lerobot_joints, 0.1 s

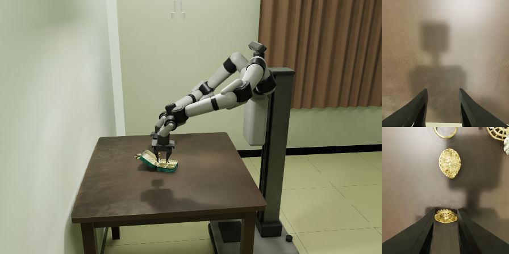R joints -39 19 -51 -77 -25 46 -69, 518 -85 15, 1 11 -99, 99 -16 -1, 24. L joints -60 53 -62 -74 -6 7 -66, 513 338 134, 7 -3 -100, -100 3 -7, 34. Camera 531 1799 831, -10 -93 -34, -99 10 0
{"right_j1.pos": -39.3, "right_j2.pos": 18.8, "right_j3.pos": -50.5, "right_j4.pos": -77.0, "right_j5.pos": -25.3, "right_j6.pos": 46.4, "right_j7.pos": -68.6, "right_grip.pos": 27, "left_j1.pos": -60.3, "left_j2.pos": 52.9, "left_j3.pos": -62.2, "left_j4.pos": -74.3, "left_j5.pos": -5.6, "left_j6.pos": 7.3, "left_j7.pos": -66.2, "left_grip.pos": 38}

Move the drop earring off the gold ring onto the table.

{"right_j1.pos": -39.0, "right_j2.pos": 18.9, "right_j3.pos": -49.7, "right_j4.pos": -77.1, "right_j5.pos": -25.4, "right_j6.pos": 46.3, "right_j7.pos": -67.9, "right_grip.pos": 21, "left_j1.pos": -60.3, "left_j2.pos": 52.9, "left_j3.pos": -62.2, "left_j4.pos": -74.3, "left_j5.pos": -5.6, "left_j6.pos": 7.3, "left_j7.pos": -66.2, "left_grip.pos": 39}
